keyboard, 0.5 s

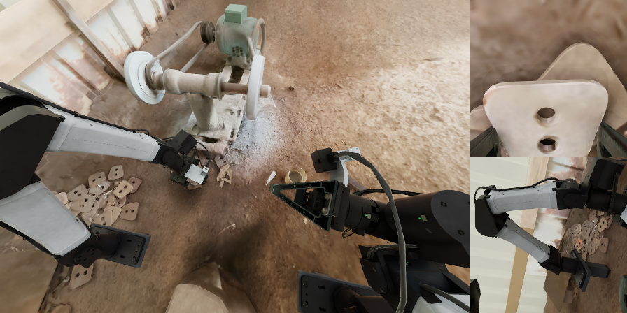R 59 276 52, -95 1 31, 9 97 22, 98. L -238 580 180, 3 100 0, -35 1 -94, 68. Camera 601, -8 91 41, 100 9 0

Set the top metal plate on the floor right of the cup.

L> d42 r44 s16 k2 q1 l16 x17
